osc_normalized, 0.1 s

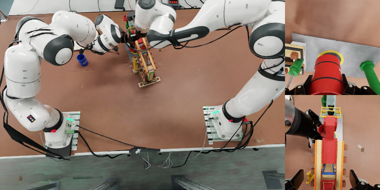R 428 -8 267, 31 7 -95, 30 -95 3, 90. L 555 55 85, 22 -45 -86, 88 48 -2, 60. Camera -257 11 1030, 39 -1 -92, -5 -100 -1

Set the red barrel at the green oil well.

[0.000, 0.000, 0.000, 0.000, 0.000, 0.000, -1.00, 0.002, -0.014, -0.012, 0.004, 0.002, 0.010, 0.55]
